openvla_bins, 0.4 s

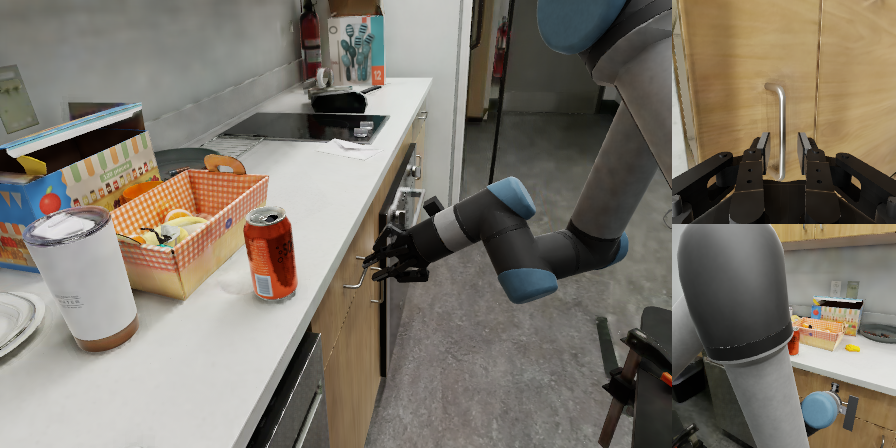R 78 85 847, -75 44 50, 60 77 22, 26. Camera 381, -5 -88 -47

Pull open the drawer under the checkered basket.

124 130 131 128 128 128 77
